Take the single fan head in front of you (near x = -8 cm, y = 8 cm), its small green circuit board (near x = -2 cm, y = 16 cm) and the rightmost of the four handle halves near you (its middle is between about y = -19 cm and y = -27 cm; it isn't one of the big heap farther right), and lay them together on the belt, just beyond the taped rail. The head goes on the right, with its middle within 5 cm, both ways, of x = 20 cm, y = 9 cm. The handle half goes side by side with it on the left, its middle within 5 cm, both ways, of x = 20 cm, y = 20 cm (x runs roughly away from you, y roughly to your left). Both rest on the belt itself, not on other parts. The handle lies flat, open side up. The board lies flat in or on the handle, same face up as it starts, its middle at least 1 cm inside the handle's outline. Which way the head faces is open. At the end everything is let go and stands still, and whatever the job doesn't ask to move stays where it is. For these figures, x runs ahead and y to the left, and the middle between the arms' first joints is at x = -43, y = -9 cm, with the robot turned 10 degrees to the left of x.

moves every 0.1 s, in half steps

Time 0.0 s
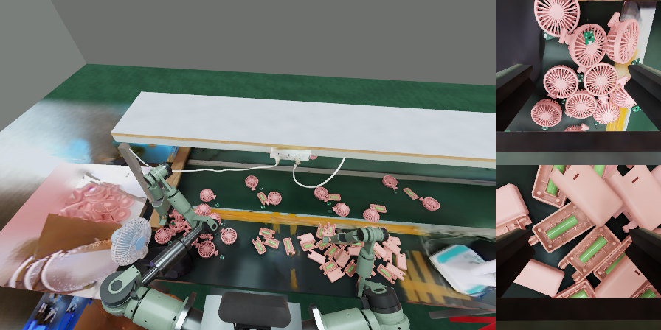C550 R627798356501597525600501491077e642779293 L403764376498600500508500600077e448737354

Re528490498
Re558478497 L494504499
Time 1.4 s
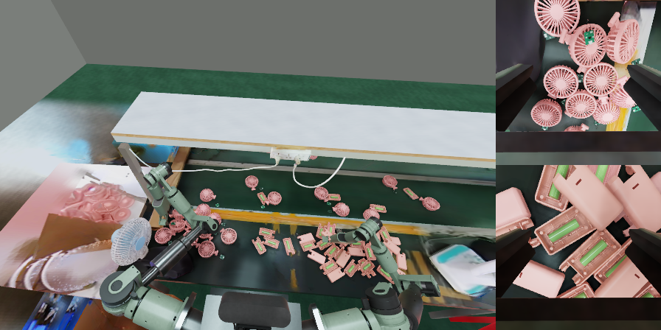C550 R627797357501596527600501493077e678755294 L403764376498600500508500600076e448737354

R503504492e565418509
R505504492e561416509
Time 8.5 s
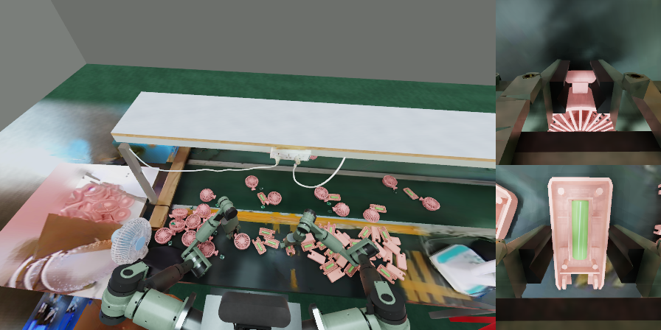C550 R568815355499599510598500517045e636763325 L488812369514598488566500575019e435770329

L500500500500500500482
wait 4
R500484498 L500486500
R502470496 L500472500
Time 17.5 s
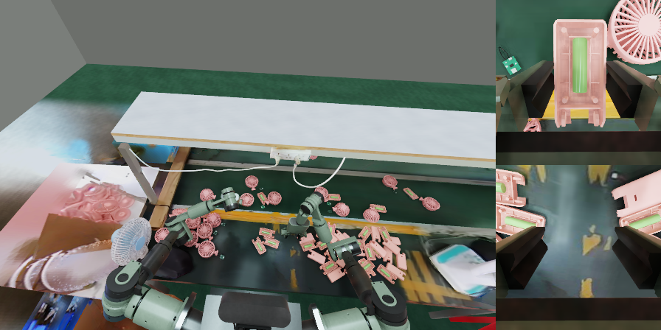C550 R569791359499600500600501492060e613762330 L483796419503594535600500491045e415743359

L458518600
L462534593
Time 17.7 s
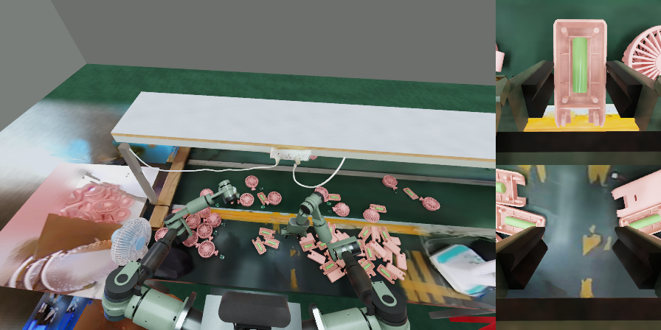C550 R569791359499600500600501492060e613762330 L478798431503594535600500491045e414741360

L478558554
L494576519
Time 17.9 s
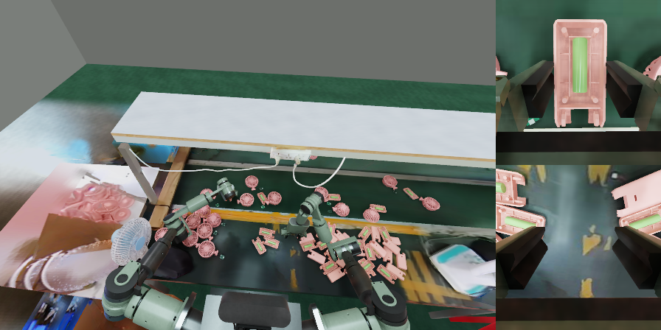C550 R569791359499600500600501492060e613762330 L476802436503593536600500492045e414741360

L498560502e512530481
L498538498e513524485
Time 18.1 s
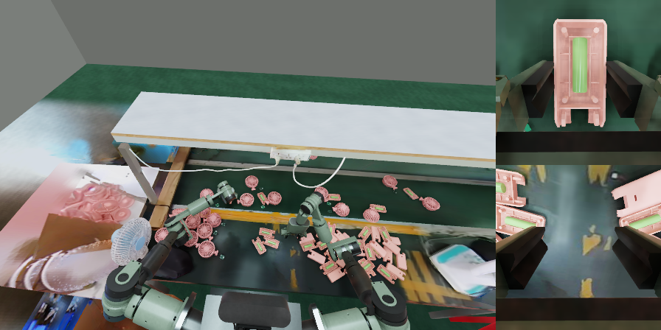C550 R569791359499600500600501492060e613762330 L476811435503594535600500492045e415745358

L500526498
L500518500
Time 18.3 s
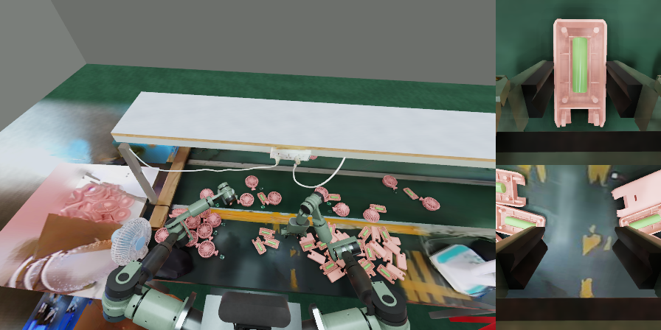C550 R569791359499600500600501492060e613762330 L476813435503594535600500492045e415746357

L500508500500500500517
L500502500500500500517
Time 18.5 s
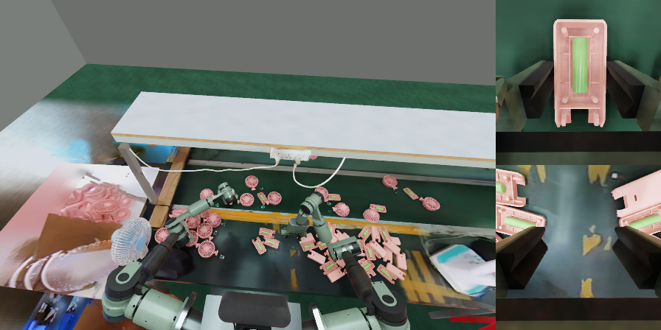C550 R569791359499600500600501492060e613762330 L476813436503594535600500492052e415746357

L500500500500500500513
hold
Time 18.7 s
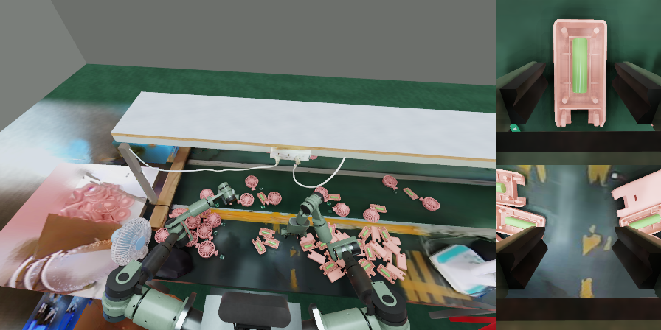C550 R569791359499600500600501492060e613762330 L476813436503594535600500492060e415746357

hold
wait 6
L500486498496500500500
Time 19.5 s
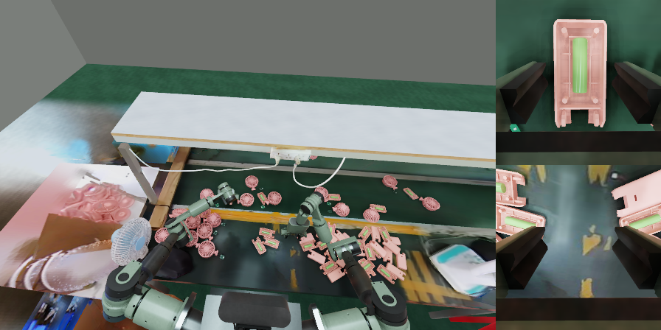C550 R569791359499600500600501492060e613762330 L476813435503594534600500492060e415746357

L500472496
L499444490490496501500
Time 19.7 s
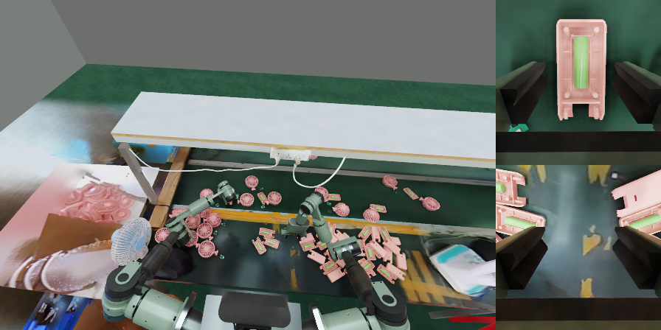C550 R569791359499600500600501492060e613762330 L476810434502595532600500492060e416744358

L497422482484492501500
L496426454482464499500
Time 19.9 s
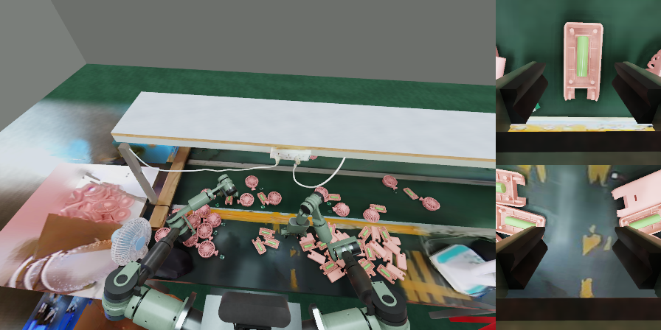C550 R569791359499600500600501492060e613762330 L475801431500597526600500501060e419739361

L494442426480438498500
L495468420484432495493e539516485
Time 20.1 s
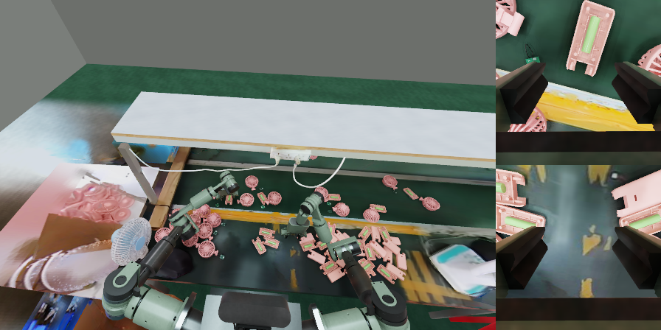C550 R569791359499600500600501492060e613762330 L474795423496598518596499527059e422738361

L493492420488428495493e534536475
L495502416488428495491
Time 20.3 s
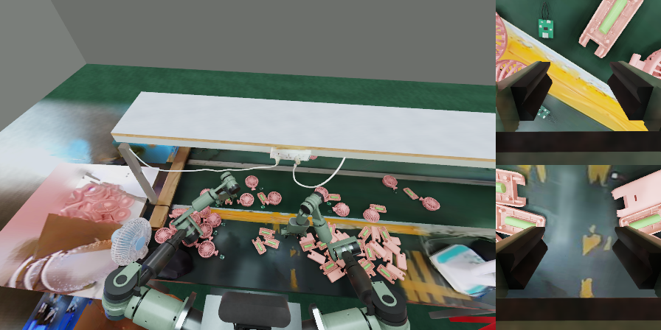C550 R569791359499600500600501492060e613762330 L473795414494599512584499554052e426742358

L495502418489428493500
L495502418491428491495
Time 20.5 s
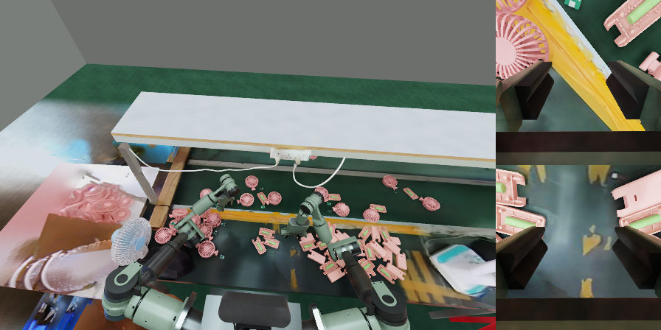C550 R569791359499600500600501492060e613762330 L473795408494599508571499571050e427745356

L493506418491430491500
L494518428493438491495
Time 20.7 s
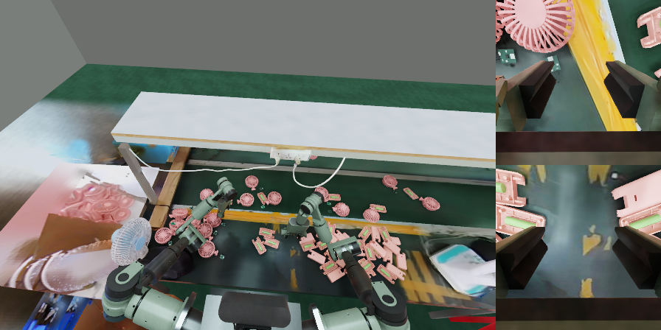C550 R569791359499600500600501492060e613762330 L472796397497600503543499590046e428753350

L495532438495446490500
L497536464498470496500
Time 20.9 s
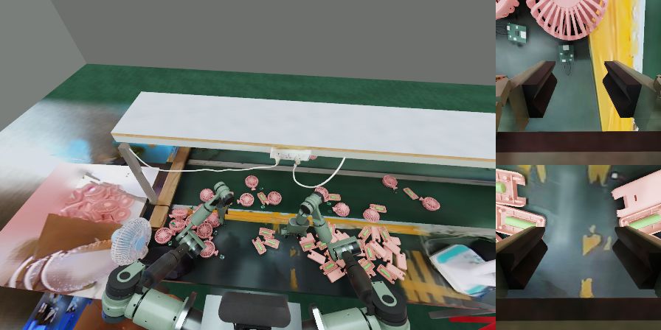C550 R569791359499600500600501492060e613762330 L472798392500600501528499596044e428757346

L499536490
L498520498
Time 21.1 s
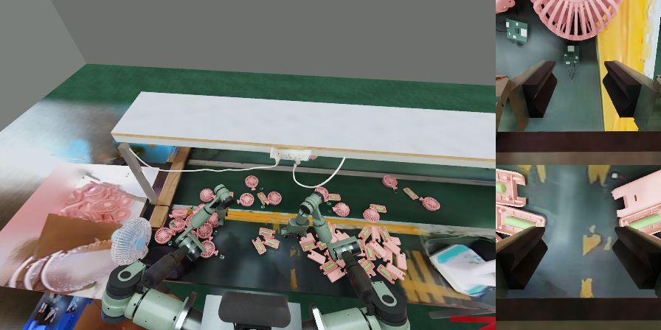C550 R569791359499600500600501492060e613762330 L471802391500600501525500597044e427760344

L500504498
hold
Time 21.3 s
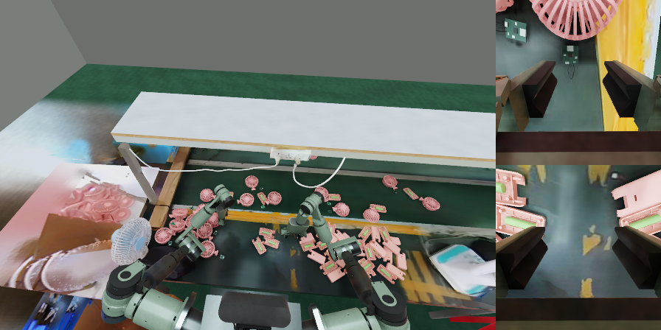C550 R569791359499600500600501492060e613762330 L471803391500600501525499597044e427760344

hold
L498510494500500500489
L495520488500502500489
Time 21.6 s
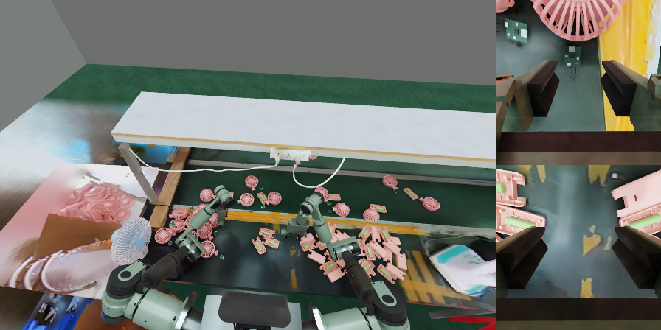C550 R569791359499600500600501492060e613762330 L471803390499600501525499597040e427761343

L495538486500502500487
L495550488500500500495
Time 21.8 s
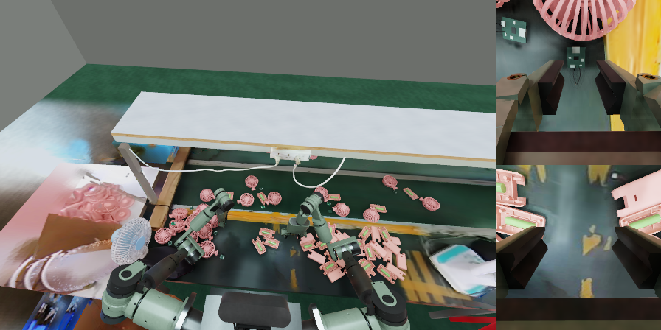C550 R569791359499600500600501492060e613762330 L471807389500600501526499597030e426763341

L497540492e475512494
L500524496e476502504
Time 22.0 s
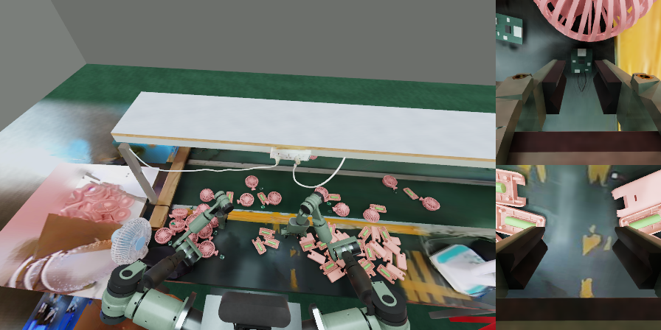C550 R569791359499600500600501492060e613762330 L471813387500600501526499597027e423765340

L498516500
L498514500
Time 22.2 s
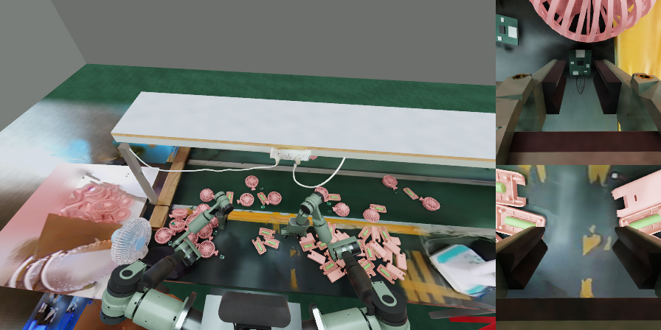C550 R569791359499600500600501492060e613762330 L471813388500600501526499597027e422765340

L498508500500500500485
L500504500500500500485
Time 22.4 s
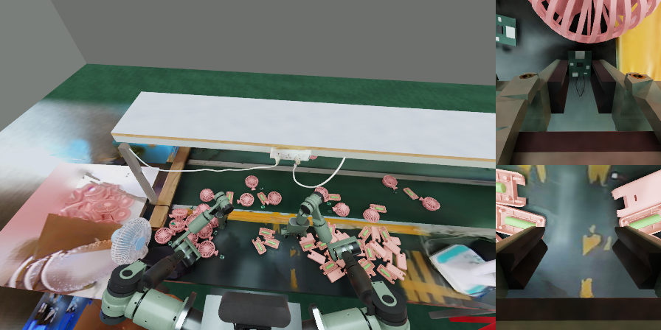C550 R569791359499600500600501492060e613762330 L471814388500600501526499597021e422765340

L500500502500500500491
L500500500500500500493
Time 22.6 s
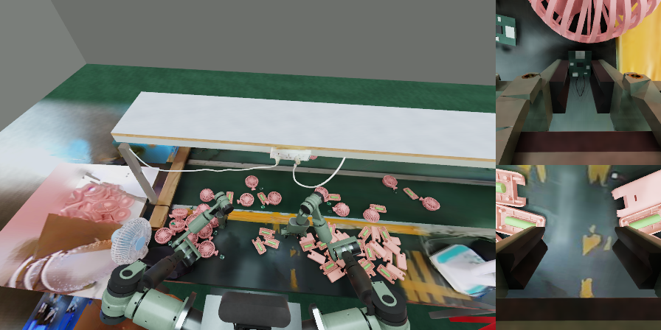C550 R569791359499600500600501492060e613762330 L471814388500600501526499597019e422765340

L500500500500500500493
L500500500500500500493
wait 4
L500484500
L500468500
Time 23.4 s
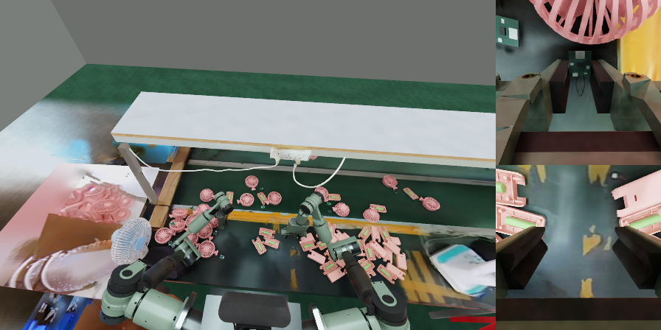C550 R569791359499600500600501492060e613762330 L470813388499600501526500597019e422764341

L501440510500510500490
L502414522500518500490
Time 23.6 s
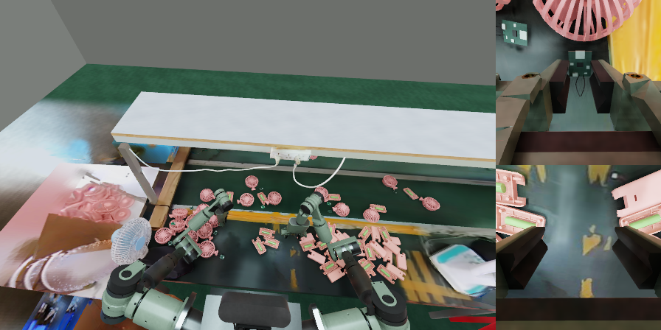C550 R569791359499600500600501492060e613762330 L471806389499600500531500595019e423761344

L507446560500546502490
L512486593502574504490
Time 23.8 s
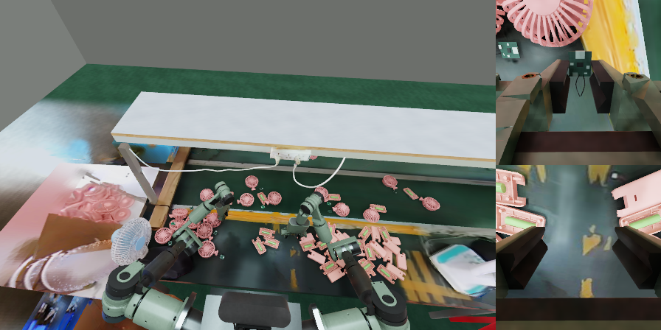C550 R569791359499600500600501492060e613762330 L472801397499600501553500585019e423754351

L511498603504578504490
L510504601504578504490
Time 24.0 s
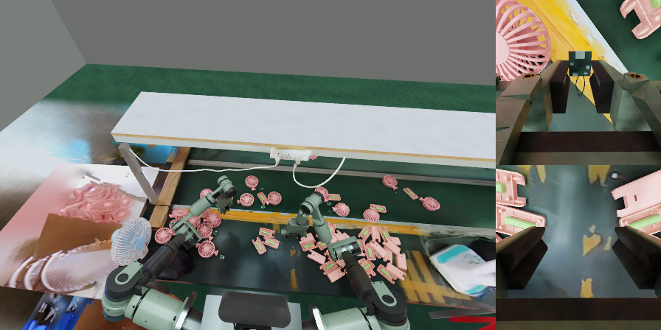C550 R569791359499600500600501492060e613762330 L473802408497600503577500564019e423746356

L512504601506576503490
L512504601506576501490
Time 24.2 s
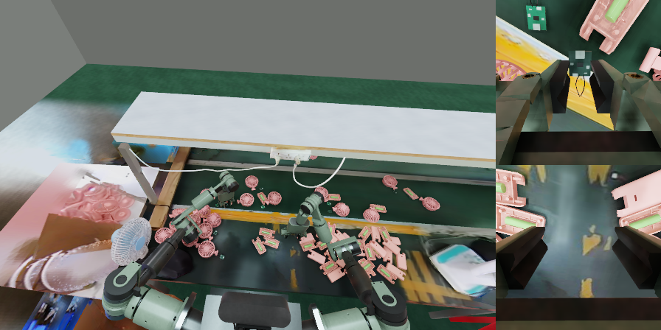C550 R569791359499600500600501492060e613762330 L474803419497600506593500537019e425738360

L512504593504572500490
L509504588504564500490
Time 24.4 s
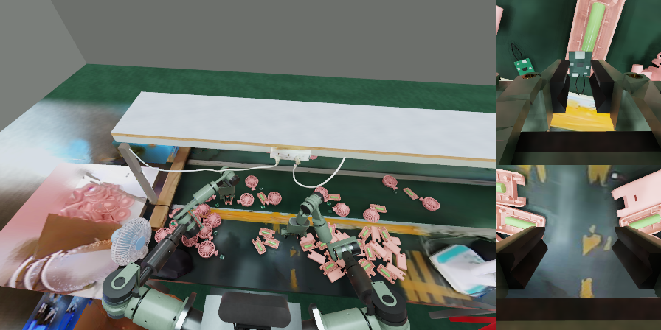C550 R569791359499600500600501492060e613762330 L474804429499600507600500510019e428731363

L507502562504544500490e541456507
L509498537504526500490
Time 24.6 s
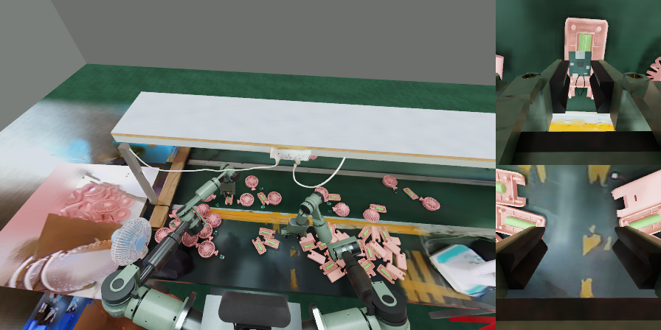C550 R569791359499600500600501492060e613762330 L475804434500600509600500497019e432727364

L507498515502514500490
L502498504
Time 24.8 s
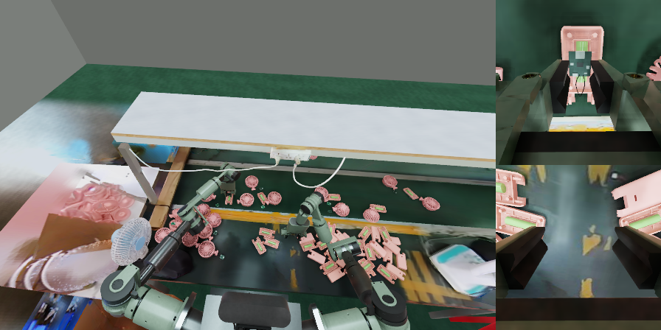C550 R569791359499600500600501492060e613762330 L476804436501600509600500491019e434726364

hold
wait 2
L502508498
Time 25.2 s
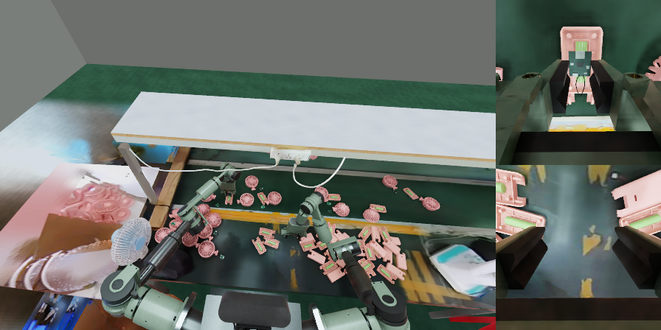C550 R569791359499600500600501492060e613762330 L476804436501600509600500491019e434726363

L504518498
L504520500
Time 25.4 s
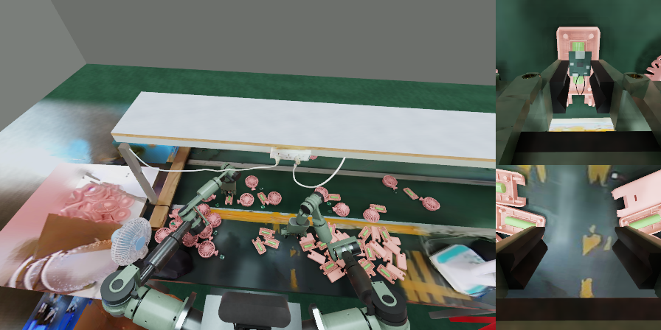C550 R569791359499600500600501492060e613762330 L477806436501600510600500491019e434726363

L502518502
L500516500
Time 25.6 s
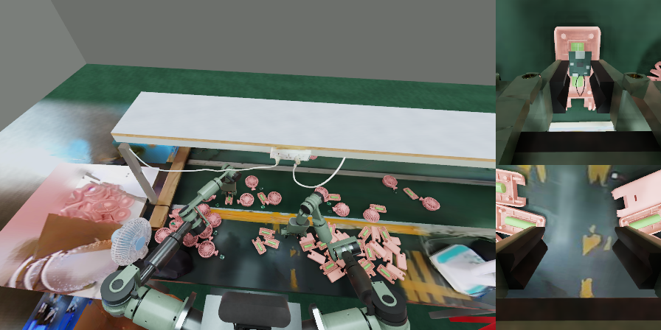C550 R569791359499600500600501492060e613762330 L477808436501600510600500491019e435726363

L500514500
L500508500500500500516
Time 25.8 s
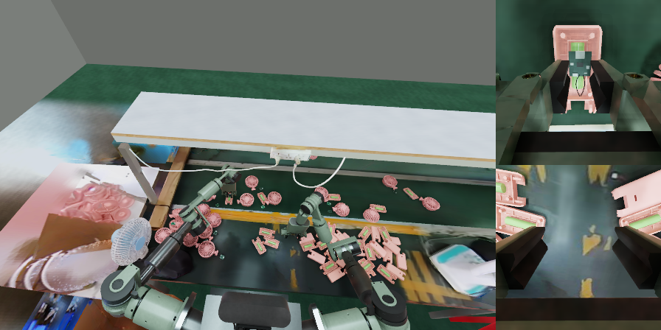C550 R569791359499600500600501492060e613762330 L477809436501600510600500491019e435727363

L500502500500500500516
L500502500500500500512
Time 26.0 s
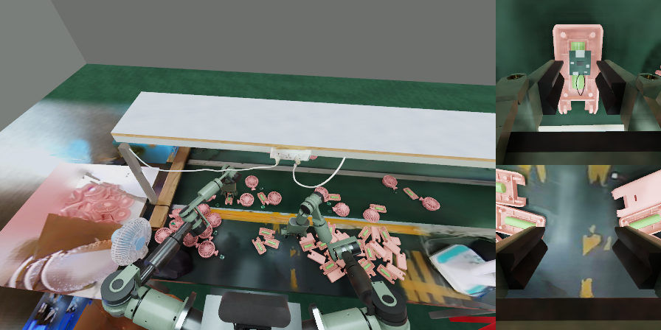C550 R569791359499600500600501492060e613762330 L477809436501600510600500491032e435727363

hold
hold
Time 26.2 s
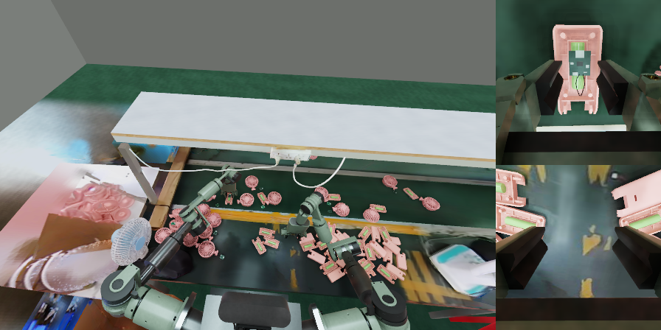C550 R569791359499600500600501492060e613762330 L477809436501600510600500491033e435727363

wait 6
L500490500
L500478500
